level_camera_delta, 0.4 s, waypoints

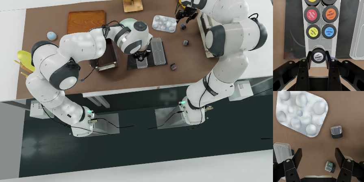R 321 981 814, -22 98 -3, 96 22 15, 77. L 18 1020 540, 2 100 0, 99 -2 14, 34. Camera 1086, -1 96 28, 100 1 0

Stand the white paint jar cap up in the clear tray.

R530549536506475479501 L487513513501500503466
